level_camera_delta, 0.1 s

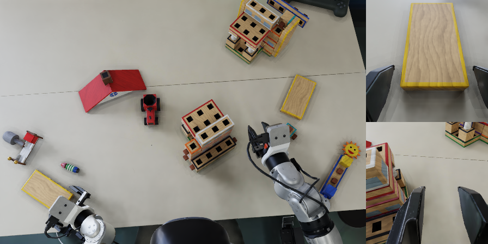R 189 834 261, -28 40 87, 96 9 27, 34. L -320 933 84, -73 51 45, 53 1 85, 82. Camera 950, 0 95 31, 100 0 0

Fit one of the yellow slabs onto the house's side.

R500500500500500500501 L491504503500500500501
